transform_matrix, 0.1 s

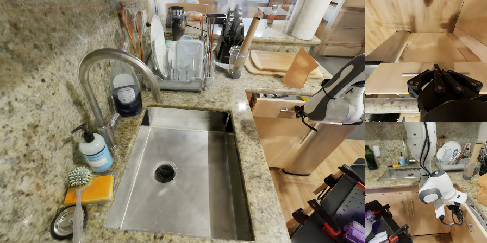R 482 -306 69, 35 -30 -89, 66 75 1, 1. Camera 264 627 680, 59 -43 -68, -58 -82 2
matrix: -0.661 0.663 0.351 0.482 0.594 0.748 -0.296 -0.306 -0.459 0.012 -0.888 0.069; gripper: 0.001

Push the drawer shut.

matrix: -0.622 0.649 0.438 0.529 0.534 0.761 -0.369 -0.352 -0.573 0.005 -0.820 0.066; gripper: 0.000
